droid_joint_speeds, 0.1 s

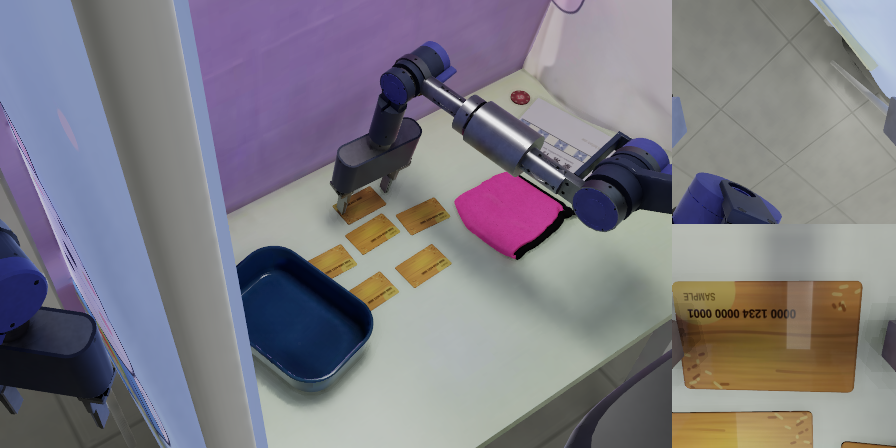R joints 155 -90 -84 -30 -3 84 12, 705 -174 20, 17 5 -98, 1 -100 -5, 90. L joints 17 53 -67 -108 -95 145 -38, 406 443 378, -1 0 -100, -69 -73 0, 90. Camera -84 414 1199, 51 -34 -79, -56 -83 0

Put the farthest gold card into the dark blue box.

[0.00, 0.00, 0.00, 0.03, 0.00, -0.02, 0.00, 0.00, 0.00, 0.00, 0.00, 0.00, 0.00, 0.00, 0.00, 0.00]
